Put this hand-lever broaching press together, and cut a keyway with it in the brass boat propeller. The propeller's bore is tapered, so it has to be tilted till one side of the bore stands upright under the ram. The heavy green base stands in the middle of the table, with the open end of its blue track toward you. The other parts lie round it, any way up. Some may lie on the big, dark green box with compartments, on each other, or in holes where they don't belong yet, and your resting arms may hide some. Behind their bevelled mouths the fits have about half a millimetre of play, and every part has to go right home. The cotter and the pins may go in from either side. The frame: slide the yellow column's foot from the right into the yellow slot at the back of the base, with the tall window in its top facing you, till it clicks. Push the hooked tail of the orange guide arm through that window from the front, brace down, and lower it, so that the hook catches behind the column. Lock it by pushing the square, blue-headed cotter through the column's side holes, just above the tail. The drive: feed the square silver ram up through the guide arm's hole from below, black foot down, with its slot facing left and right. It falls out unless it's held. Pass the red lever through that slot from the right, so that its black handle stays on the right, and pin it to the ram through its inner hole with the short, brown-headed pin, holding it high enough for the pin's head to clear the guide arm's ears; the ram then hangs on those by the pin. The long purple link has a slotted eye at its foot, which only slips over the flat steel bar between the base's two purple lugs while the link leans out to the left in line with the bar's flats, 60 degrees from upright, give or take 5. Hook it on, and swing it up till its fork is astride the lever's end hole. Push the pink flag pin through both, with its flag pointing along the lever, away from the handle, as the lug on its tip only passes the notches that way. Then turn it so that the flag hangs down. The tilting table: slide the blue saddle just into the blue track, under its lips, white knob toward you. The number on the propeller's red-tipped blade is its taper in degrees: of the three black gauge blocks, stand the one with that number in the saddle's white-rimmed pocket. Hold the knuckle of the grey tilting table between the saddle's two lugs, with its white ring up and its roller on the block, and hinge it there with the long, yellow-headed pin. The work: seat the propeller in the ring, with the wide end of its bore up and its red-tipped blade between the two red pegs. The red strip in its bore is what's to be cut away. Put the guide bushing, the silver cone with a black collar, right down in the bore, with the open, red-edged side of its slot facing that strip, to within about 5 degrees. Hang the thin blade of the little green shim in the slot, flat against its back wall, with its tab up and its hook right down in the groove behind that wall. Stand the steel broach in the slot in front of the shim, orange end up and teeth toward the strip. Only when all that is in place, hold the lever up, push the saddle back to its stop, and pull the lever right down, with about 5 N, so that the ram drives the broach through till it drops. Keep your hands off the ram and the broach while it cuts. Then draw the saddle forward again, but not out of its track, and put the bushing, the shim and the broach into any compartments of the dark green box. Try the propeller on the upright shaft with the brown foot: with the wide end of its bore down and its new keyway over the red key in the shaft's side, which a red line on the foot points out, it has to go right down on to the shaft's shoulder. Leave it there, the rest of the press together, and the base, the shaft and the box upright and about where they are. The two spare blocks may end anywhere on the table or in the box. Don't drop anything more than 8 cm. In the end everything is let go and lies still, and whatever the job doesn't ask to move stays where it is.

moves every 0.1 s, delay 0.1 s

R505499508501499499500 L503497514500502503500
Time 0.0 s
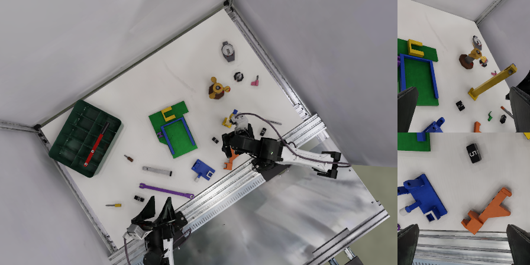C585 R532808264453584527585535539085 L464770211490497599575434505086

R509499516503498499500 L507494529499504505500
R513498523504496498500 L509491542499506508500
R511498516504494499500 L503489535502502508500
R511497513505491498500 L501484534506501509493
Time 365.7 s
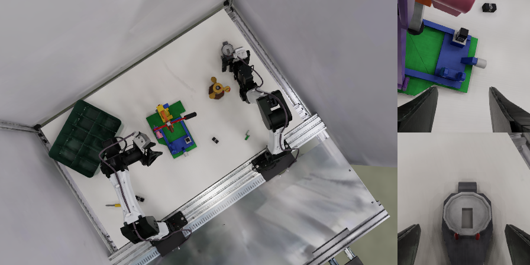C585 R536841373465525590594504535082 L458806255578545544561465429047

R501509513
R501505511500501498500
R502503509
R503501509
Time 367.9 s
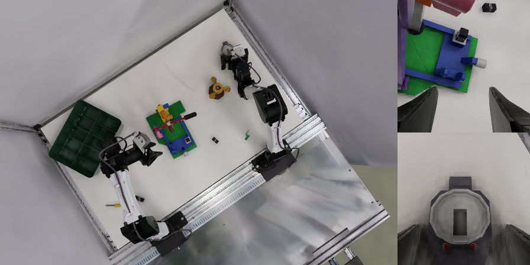C585 R536849378468528590594502533082 L458806255578545544561465429047

R499499500500500500460
R499499499499500500460
R499499500499500500460
R499499500500500500460
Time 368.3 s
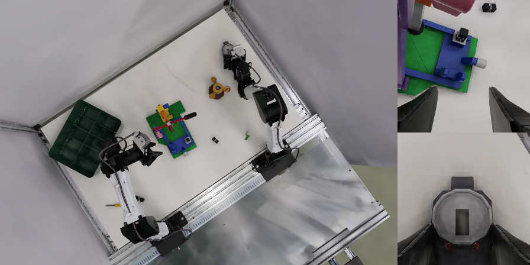C585 R536849378468528591594502533058 L458806255578545544561465429047

R499500499499500500460
R499499499500500500460
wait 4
R495497498499499500490
R491494496
R491482495499498500490
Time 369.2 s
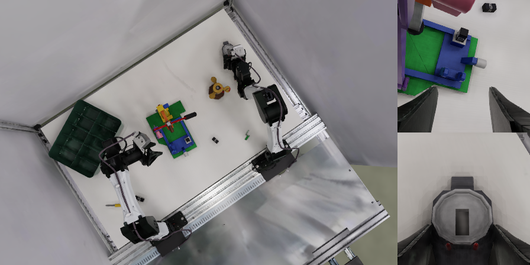C585 R536849378468528591594502533058 L458806255578545544561465429047

R492470495
R485453492499495500490
R478438491502492501490
R470425486503489501490
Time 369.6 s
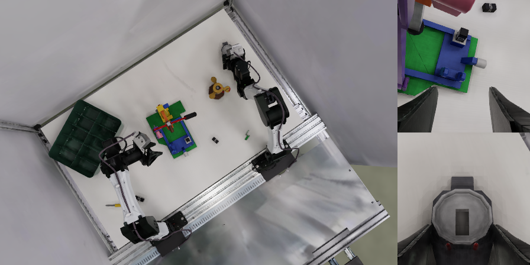C585 R534845376468532589594501533058 L458806255578545544561465429047

R464420481504486501490
R464422474502485500490
R466425469501484499490
R472431463500484498490
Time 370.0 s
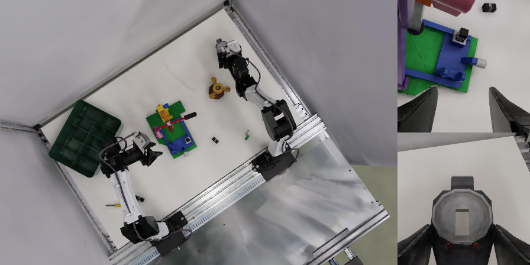C585 R525823371459529586591501542058 L458806255578545544561465429047

R476434458500484497490
R481437453500485497490
R483437451500485498490
R487439447500485498490
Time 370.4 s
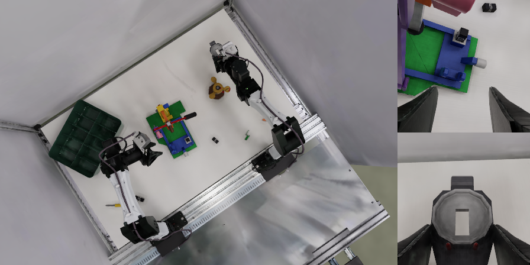C585 R519803360449530581584499554058 L458806255578545544561465429047

R491440444500484498490
R496444441500484498490
R498447438500484498490
R498461440499486499490
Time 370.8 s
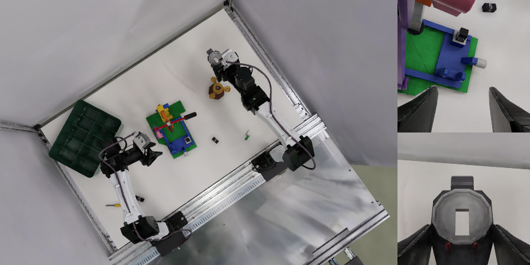C585 R517785345440530574577497564058 L458806255578545544561465429047

R498474443497487500490
R497486449495488501490
R493497451494489502490
R489503451493490504490
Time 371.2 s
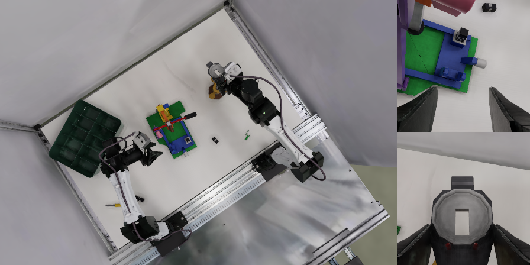C585 R517775329432531567570498572058 L458806255578545544561465429047

R486507449493490506490
R486509449492491509490
R486506451493492511490
R486502454493492512490
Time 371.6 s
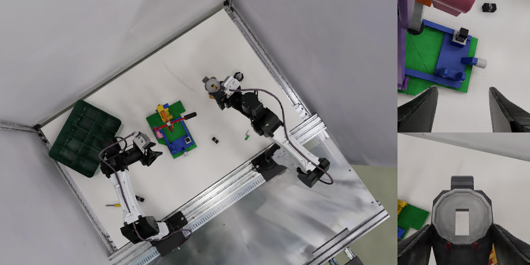C585 R514775314425531558562503578058 L458806255578545544561465429047

R487500454493492513490
R489499456493492513490
R490501455492492513490
R492499468494494511490
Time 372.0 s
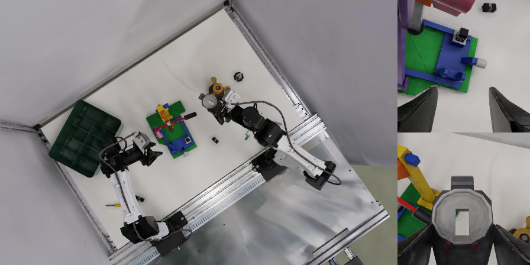C585 R511776299417528549553513584058 L458806255578545544561465429047

R493500468494494511490
R494501466493493511490
R494504457491491511490
R495502467493493510490
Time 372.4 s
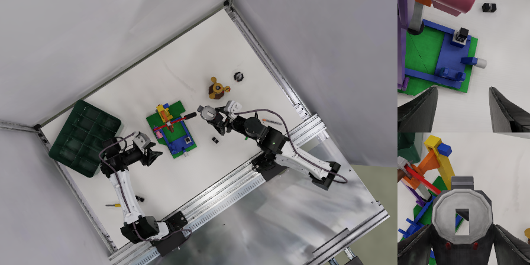C585 R511778288412525541546521586058 L458806255578545544561465429047

R496501467492493510490
R496505466492492509490
R496508461491490509490
R486509463495485504490
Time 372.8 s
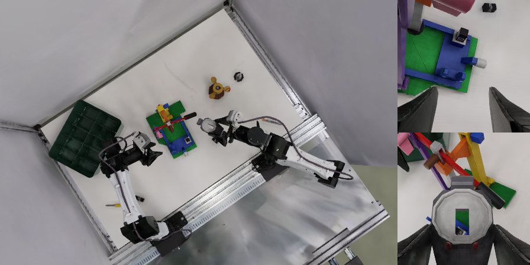C585 R511779277408522531537529589058 L458806255578545544561465429047

R477508470500482500490
R467511483505480496490
R462515491509478493490
R461513494512477494490
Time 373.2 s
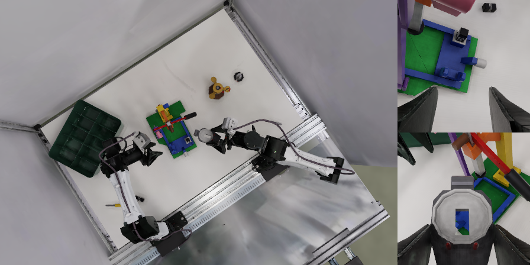C585 R507785269405527518526529592058 L458806255578545544561465429047

R462507494514475497490
R464505492514473500490
R463506491514471501490
R462512491513470501490
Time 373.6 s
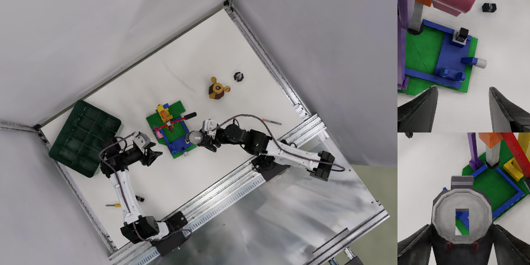C585 R496795268408539501509520598058 L458806255578545544561465429047

R463517491512469501490
R465520491511469502490
R466521491510468504490
R475510492508475506490
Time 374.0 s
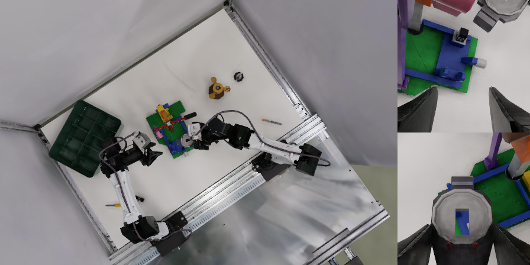C585 R486805266414547481485512598058 L458806255578545544561465429047

R476512492506476508490
R478512492505477508490
R479508493504479509490
R485512494502483506490
